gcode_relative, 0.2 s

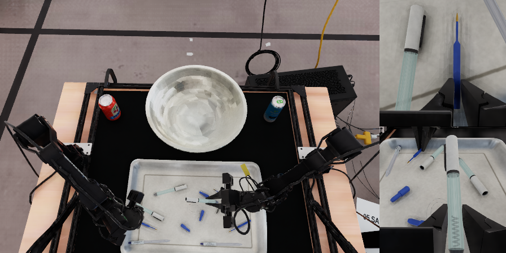R -148 -50 71, 2 91 -41, 100 -1 3, 13. L -217 198 20, -16 -45 -88, -94 35 -1, 6. Camera -307 12 1024, 43 1 -90, 2 -100 0

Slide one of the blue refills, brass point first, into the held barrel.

T1 G91 G1 X0.0 Y0.0 Z0.0 A0.0 B0.0 C0.0 S0.0
T2 G91 G1 X-0.8 Y-0.6 Z4.1 A0.0 B0.0 C0.0 S0.0
